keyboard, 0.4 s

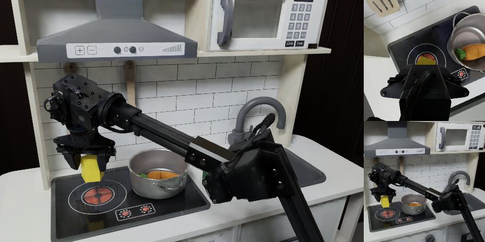R -151 270 456, 1 93 36, 100 1 -4, 37. Camera 351, 2 38 93, 100 -4 0

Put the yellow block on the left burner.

> a2 f20 s2 x37
